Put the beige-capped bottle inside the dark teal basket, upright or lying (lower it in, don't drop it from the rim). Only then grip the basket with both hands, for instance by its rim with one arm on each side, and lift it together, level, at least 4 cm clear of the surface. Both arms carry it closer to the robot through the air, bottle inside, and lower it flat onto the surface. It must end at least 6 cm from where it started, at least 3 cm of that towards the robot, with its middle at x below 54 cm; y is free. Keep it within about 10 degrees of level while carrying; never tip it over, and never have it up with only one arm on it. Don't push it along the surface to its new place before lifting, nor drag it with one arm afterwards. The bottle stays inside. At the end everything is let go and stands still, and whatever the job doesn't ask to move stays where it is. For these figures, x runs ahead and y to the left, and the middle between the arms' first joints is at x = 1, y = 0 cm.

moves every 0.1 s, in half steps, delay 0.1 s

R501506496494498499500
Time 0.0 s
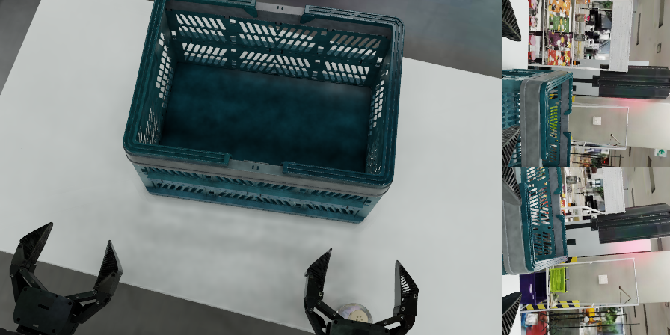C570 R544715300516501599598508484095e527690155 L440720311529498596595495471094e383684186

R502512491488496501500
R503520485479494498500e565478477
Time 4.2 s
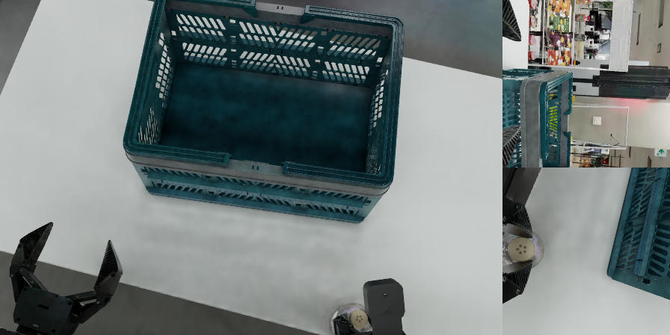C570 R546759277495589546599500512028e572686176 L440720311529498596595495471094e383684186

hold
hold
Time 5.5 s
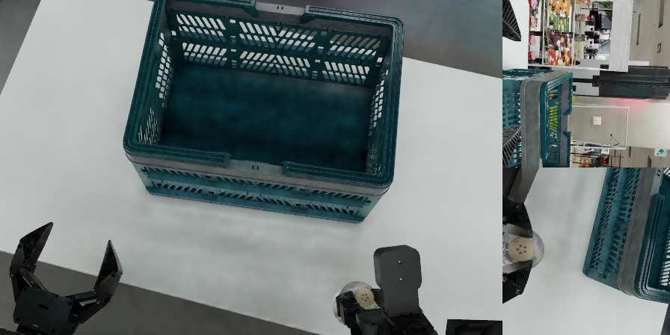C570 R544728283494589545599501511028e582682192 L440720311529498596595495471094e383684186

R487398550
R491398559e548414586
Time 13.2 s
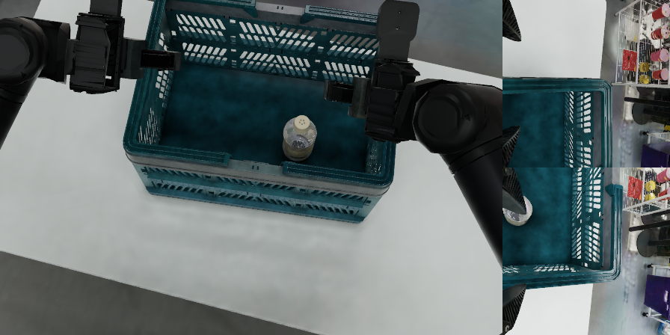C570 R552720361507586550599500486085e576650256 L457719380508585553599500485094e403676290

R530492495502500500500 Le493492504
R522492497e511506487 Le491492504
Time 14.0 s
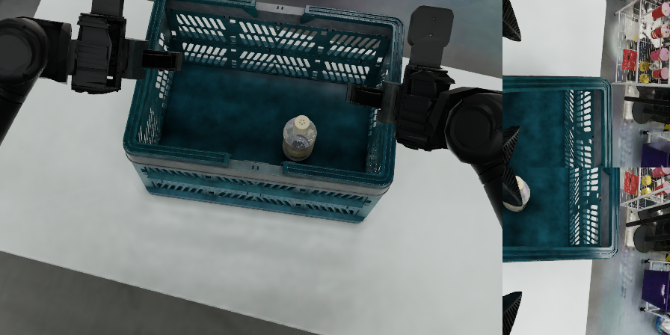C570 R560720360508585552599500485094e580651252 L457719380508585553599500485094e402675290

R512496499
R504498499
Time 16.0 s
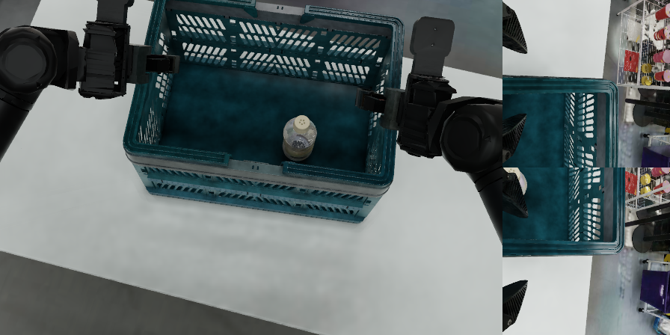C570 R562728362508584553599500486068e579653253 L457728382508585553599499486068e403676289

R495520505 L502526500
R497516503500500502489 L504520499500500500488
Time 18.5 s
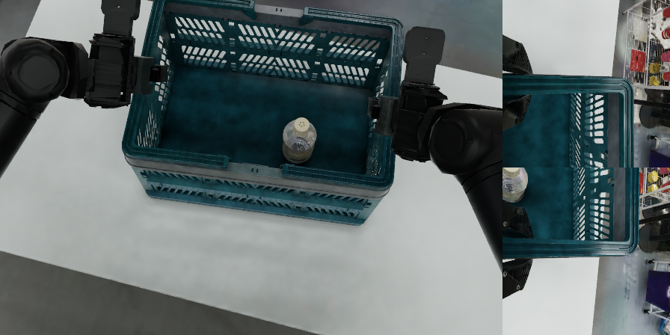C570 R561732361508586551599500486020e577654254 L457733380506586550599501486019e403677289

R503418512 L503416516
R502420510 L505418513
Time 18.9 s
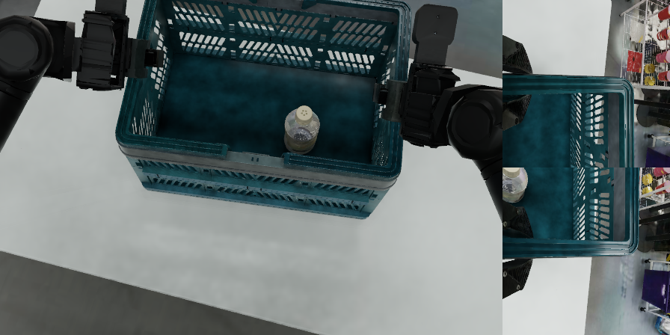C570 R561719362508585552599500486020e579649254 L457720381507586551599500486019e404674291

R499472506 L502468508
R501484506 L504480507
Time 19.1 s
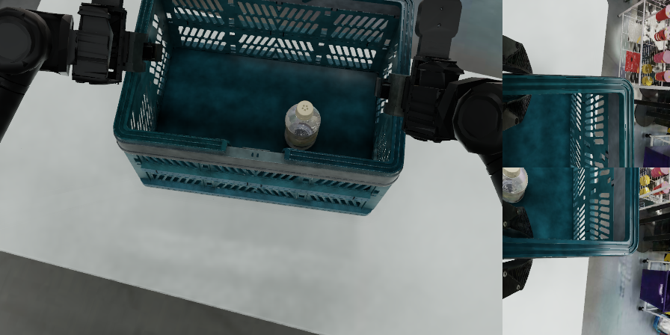C570 R561716362508585552599500486020e579649254 L457717381507586551599500486019e404673292

R501490504 L504486507
R501490504 L504486507
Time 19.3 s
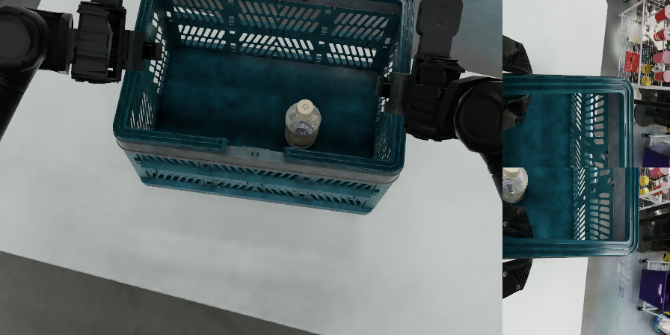C570 R561716362508585552599500486020e579648254 L457717381507586551599500486019e404673292

R501490506 L502486508
R499490506 L502486508
R499490506 L502486508
R501490506 L502486508
R501490506 L502486508
R501492504 L501488506
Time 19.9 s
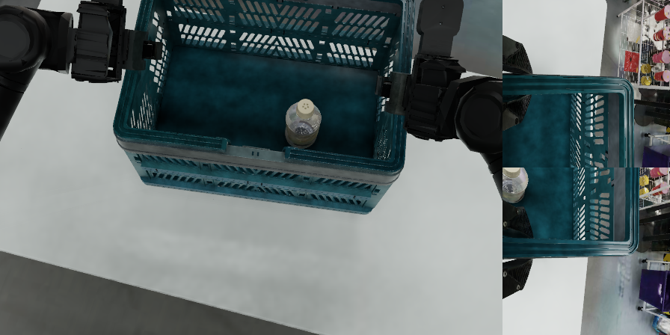C570 R562716362508585552599500486020e579648254 L457717382507586551599500486019e404673292

R501492504 L501492504
R499494504 L500494502
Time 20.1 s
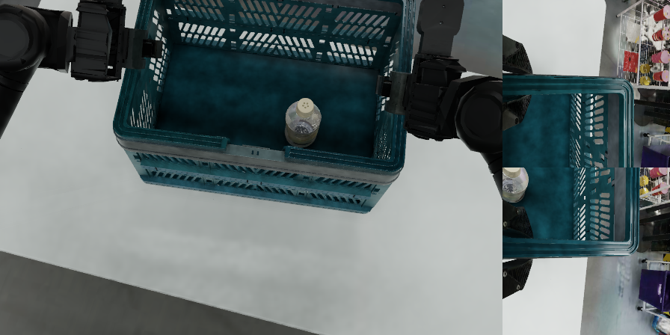C570 R562716362508585552599500486020e579648254 L457716382507585551599500486019e404673292

R501494504 L502494502
R501494504 L502496502
R499494504 L500496502
R499494504 L500496502
R501494504 L502496502
R501494504 L502496502
R501494504 L500496502
R501494504 L500496502
R499494504 L502496502
R495494489 L499496488
R494494475 L496496474
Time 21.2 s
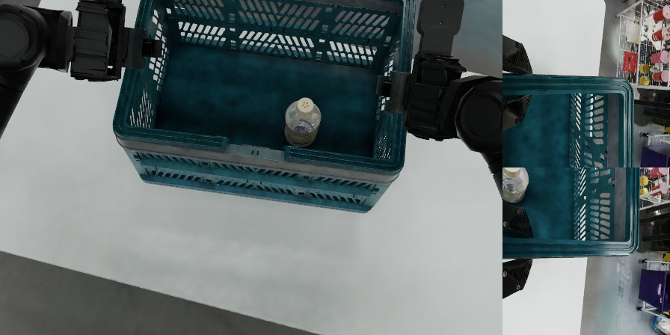C570 R561715361508585552599500486020e580649253 L457715381507585552599500487019e404674291

R487500452 L491500451
R482500436 L486502436
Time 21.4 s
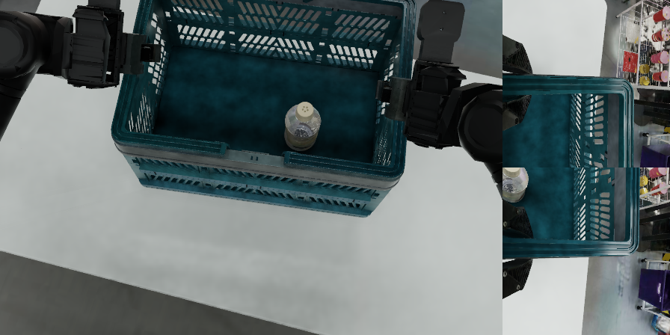C570 R561715357508585552599500485020e583650249 L456715376507585552599500487019e402676289

R487502458 L490502457e458512479
R489500457 L490502457e451502480
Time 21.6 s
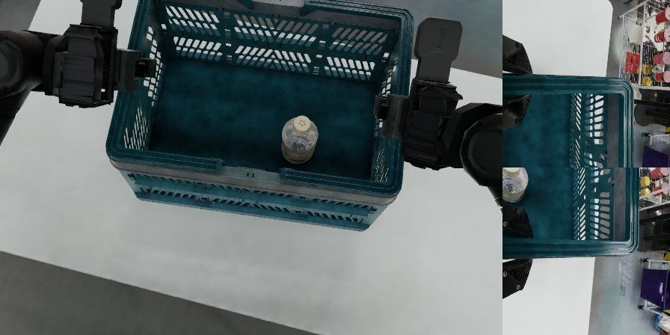C570 R560715352508585552599500485020e586651246 L455716372507585552599500487019e399678286

R485498442 L487498441
R488502447 L490504447
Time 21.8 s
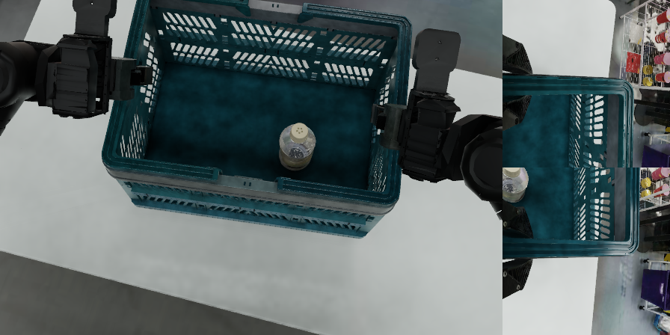C570 R558715346508585553599500485020e589652241 L454715366507585552599499487019e393679284

R484504448 L488506445e449498474
R483498440 L486502436e436490469
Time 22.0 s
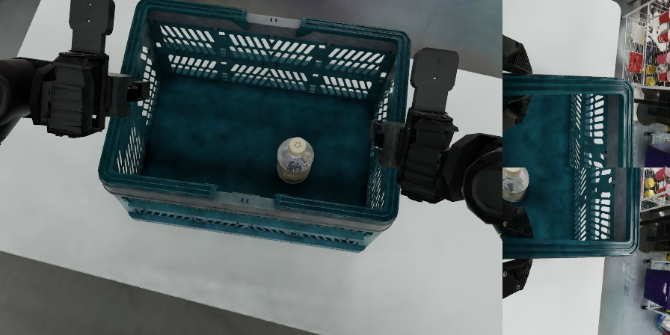C570 R557715341508585553599500485020e591652237 L453715361508585552599499487019e388679281

R486502448 L490506447
R490528463e507522468 L493532461
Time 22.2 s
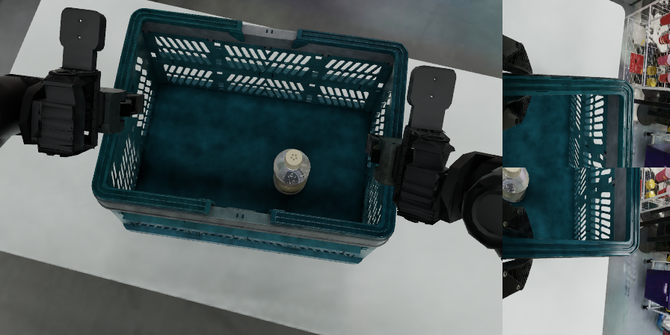C570 R556715336508585552599500486020e593653234 L452715356507585552599499487019e384679279

R490548472e502530471 L492554465e463500473
R491564479 L494568475e469496478
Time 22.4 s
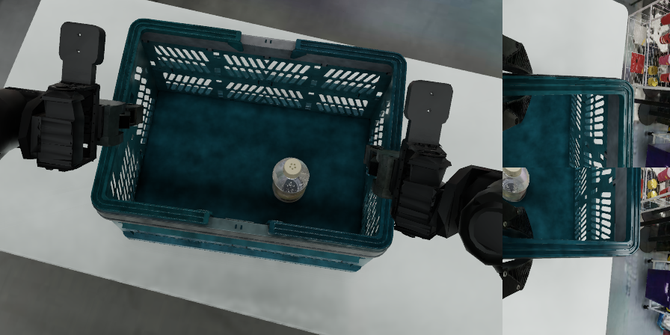C570 R555719333508585553599500486020e593655231 L451718353508585553599499487019e382679276

R496566491 L499570488
R497556497 L500560492
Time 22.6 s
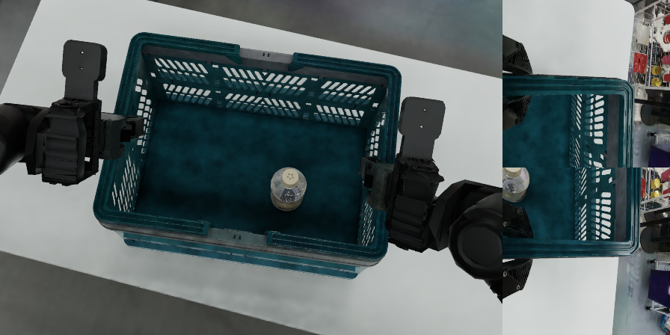C570 R555726331508584553599500486020e593658229 L451726352508585553599499487019e379680274

R497546497 L498550492
R498534500 L499536496
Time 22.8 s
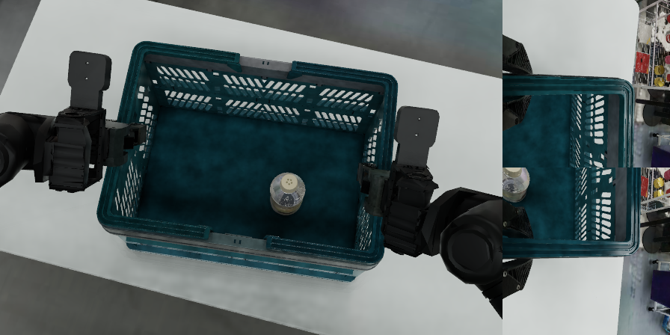C570 R555731331508585553599500486020e592660229 L451731351507585552599500487019e379681272

R498528500 L501532496
R500516500500500500540 L501520496500500500540e494494501
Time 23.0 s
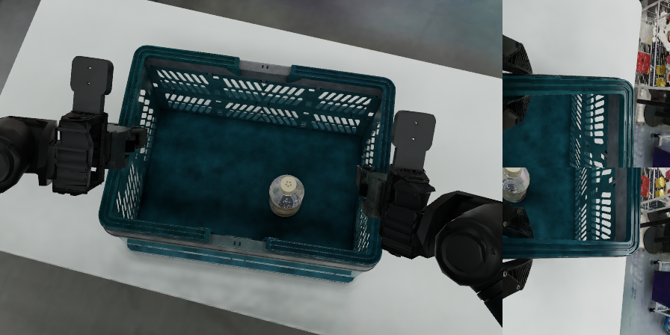C570 R554734332507584553599500486020e592661229 L450734351507585553599500487019e379681272

R501510496500500500540 L503512493498500500540e493490504
R499508494500500500540 L498510492498502502540
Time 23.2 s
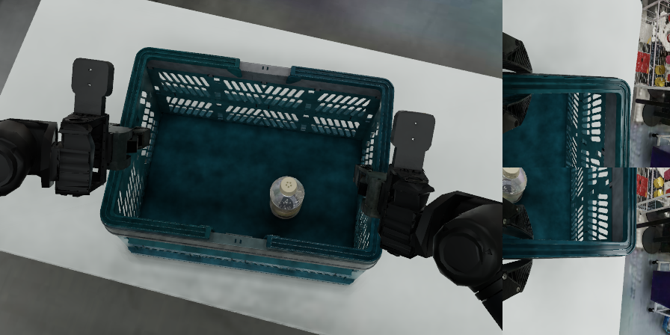C570 R555733332507584554599501486042e592661229 L451733352508584553599499487042e378680272

R498510492498500500522 L496512493498502502521
R500510490498498498509 L494512491497500503509
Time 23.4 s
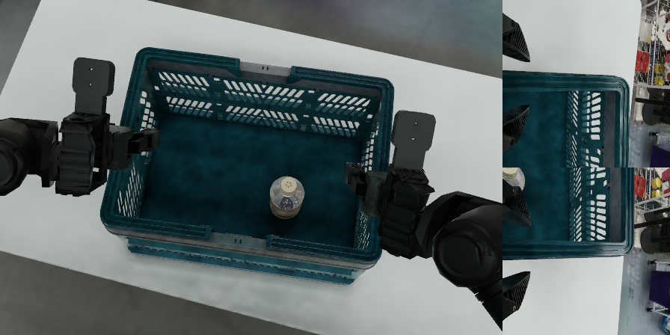C570 R554733332507584554599501485061e592661229 L451733352508584553599499487061e378680273

R500510492 L494514491
R500490492498500500509 L496494493498500502509
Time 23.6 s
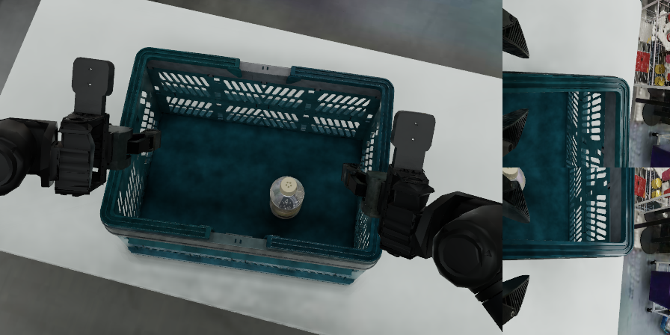C570 R554733332507584554599500486063e592661229 L451733352508585553599499487063e378680273

R500470492496500501509 L496474493498500502508
R501438494498500498522 L497440497498502502522
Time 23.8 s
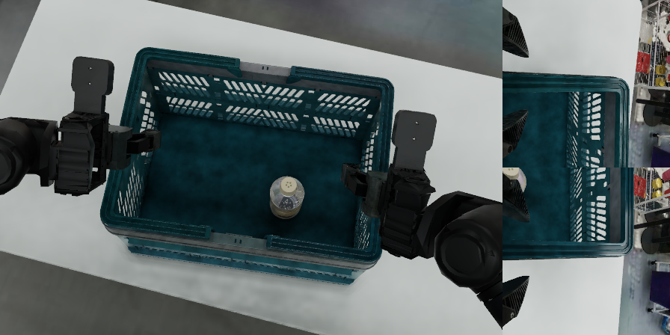C570 R554730332507584553599501486069e592659229 L451730351508585553599499487068e378679274

R501416496500500498518 L495418497498502502518e486458528
R500428498500498500520 L496428501500500502520e483454526
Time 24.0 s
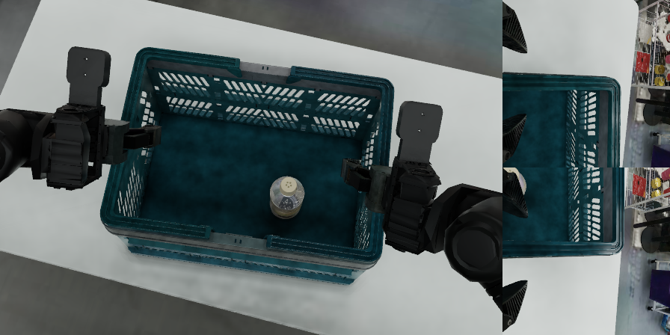C570 R554721331508584553599501485082e593657229 L451721351508585552599498487082e377675276

R502450498500498500513 L496452499500500502512
R501480494498500498507e500502500 L497486495498502502507
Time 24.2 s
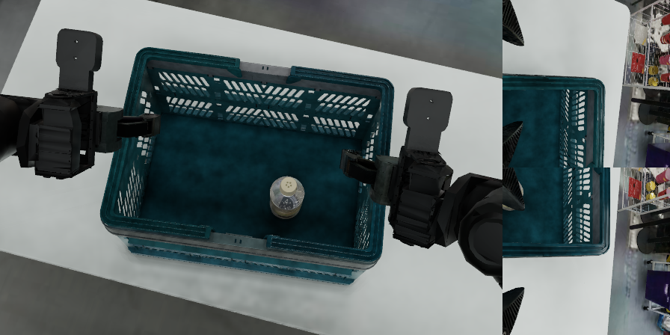C570 R554716332507584554599501486089e594655229 L451716351508585553599499487089e376672278

R499498494e498510498 L495504497
R494512493 L495512495
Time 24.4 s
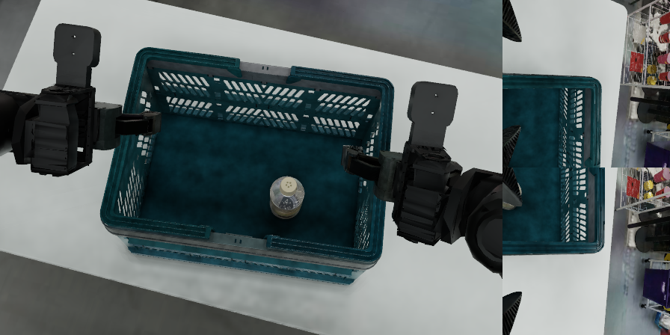C570 R555713332508584554599500485094e594654230 L451713351508584553599499486094e376671279

R498514492 L495512495
R498512492 L495512495
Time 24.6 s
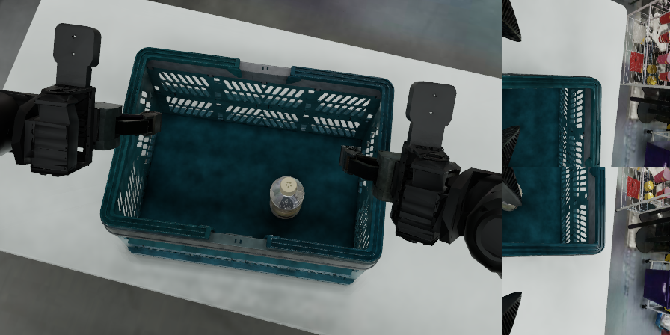C570 R555713332508584554599500485094e594655230 L451714351508585553599499486094e376671279

R498512492 L495510495
R498512492 L497508497
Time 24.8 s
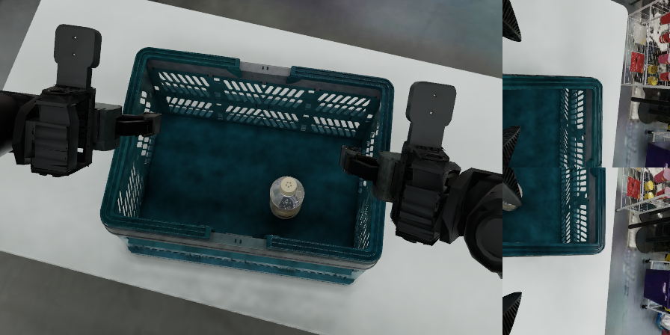C570 R555713332508584554599500485094e594655230 L451714351508585552599499486094e376671278

R498512492 L498504498
R499510494 L500504498
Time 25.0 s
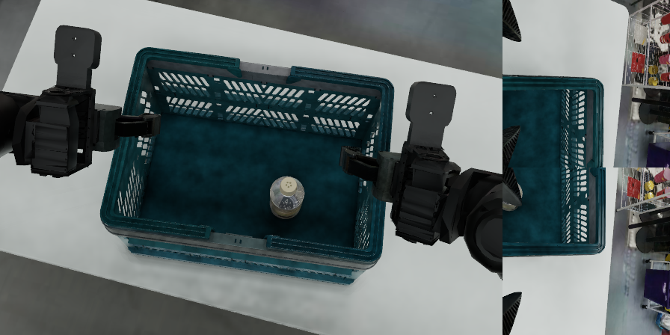C570 R555714332508584553599500485094e594655230 L451714351508585552599499486094e376671278

R499508496
R499506496
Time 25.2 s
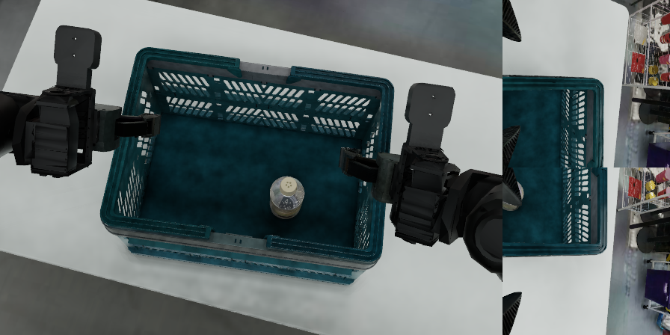C570 R554714332508584553599500485094e594655230 L451714351508585552599499486094e376671278

R501506496
R502504498
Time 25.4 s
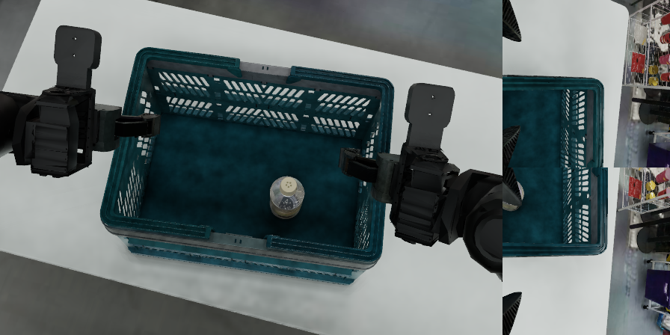C570 R554714331508584553599500485094e594655230 L451715351508585552599500486094e376671278

R502504498
R502504498
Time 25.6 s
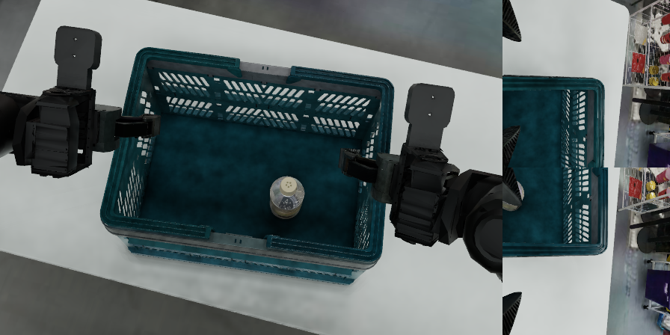C570 R554714331508584553599500485094e594655230 L451715351508585552599500486094e376671278

R500504498
R500504498
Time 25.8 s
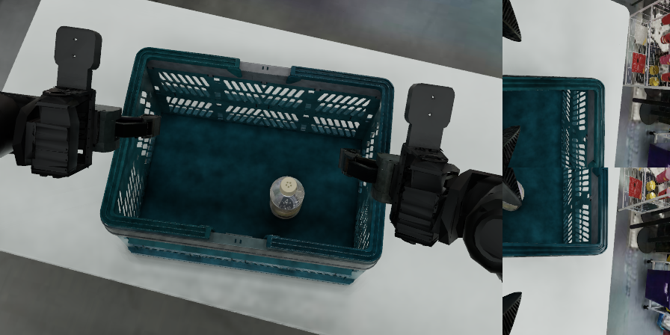C570 R554714331508584553599500485094e594655230 L451715351508585552599500486094e376671278

R502504498
R502504498
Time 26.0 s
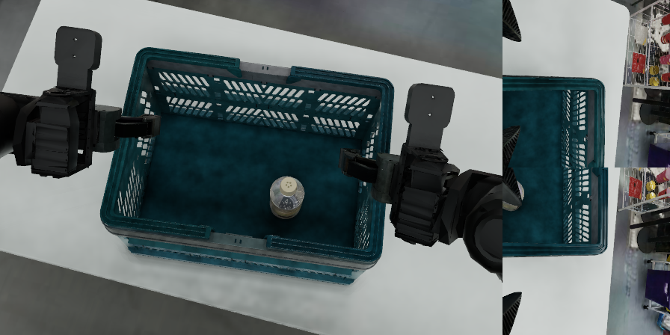C570 R554714331508584553599500485094e594655230 L451715351508585552599500486094e376671278

R502504498
R500504498
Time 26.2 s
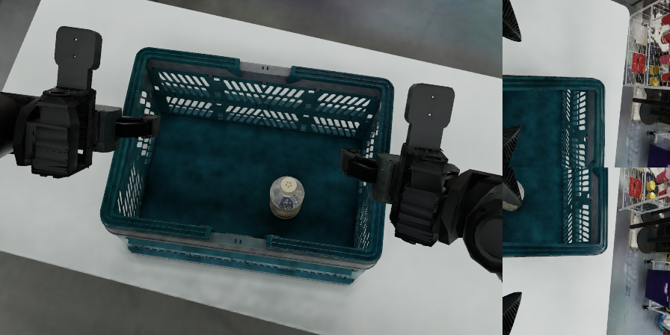C570 R554714331508584553599500485094e594655230 L451715351508585552599500486094e376671278

R500504498
done
